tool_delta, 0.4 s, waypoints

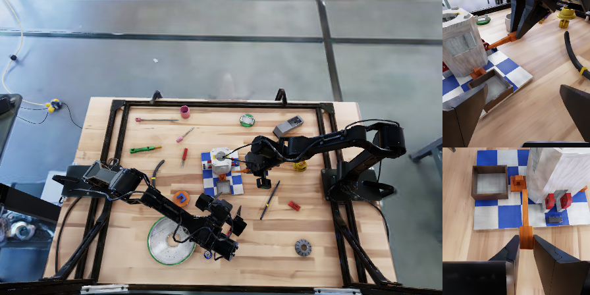R 115 961 352, -54 84 -1, -6 -2 100, 13. L 37 955 228, 47 48 74, 82 6 -56, 79. Camera 1024, 1 91 42, 100 -1 0

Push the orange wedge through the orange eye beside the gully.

R499499511504498497487 L498503500501499500501
